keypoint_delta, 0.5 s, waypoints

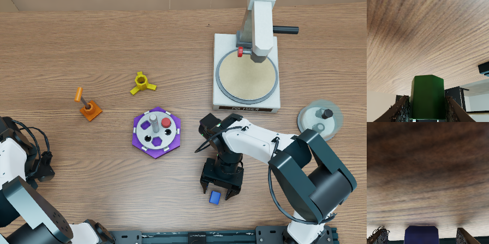R 97 888 104, -16 82 -54, 96 0 -29, 54. L -444 831 96, -49 78 -39, 61 -1 -79, 28. Camera 903, 1 94 33, 100 -1 0

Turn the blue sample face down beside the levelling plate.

R500500500496500501505500498 L499497501483503524517502480
